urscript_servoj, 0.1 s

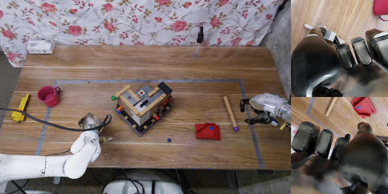R joints -76 -66 37 -110 -9 18 56, 468 -383 272, -3 26 -97, -99 -11 0, 30, tips 1 -151 239, 2 -191 240, 9 -150 145, 31 -152 139, 49 -153 126. L joints -17 61 121 -130 64 55 -58, 459 260 52, -8 50 -86, 100 3 -7, 17, tips -30 158 223, -30 186 222, -17 159 128, 3 163 122, 21 171 111. Camera 109 -12 1041, 49 1 -87, 2 -100 0
servoj([-1.3302, -1.1442, 0.6505, -1.9194, -0.1546, 0.3206, 0.9831]) # right
rq_move(173) # right
set_thumb([0.001, -0.151, 0.239]) # right
set_index([0.002, -0.191, 0.240]) # right
set_middle([0.009, -0.150, 0.145]) # right
set_ring([0.031, -0.152, 0.139]) # right
set_little([0.049, -0.153, 0.126]) # right
servoj([-0.2992, 1.0715, 2.1072, -2.2734, 1.1089, 0.9637, -1.0053]) # left
rq_move(211) # left
set_thumb([-0.030, 0.158, 0.223]) # left
set_index([-0.030, 0.186, 0.222]) # left
set_middle([-0.017, 0.159, 0.128]) # left
set_ring([0.003, 0.163, 0.122]) # left
set_little([0.021, 0.171, 0.111]) # left

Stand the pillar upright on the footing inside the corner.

rq_move(169) # right
set_index([0.002, -0.190, 0.240]) # right
rq_move(182) # left
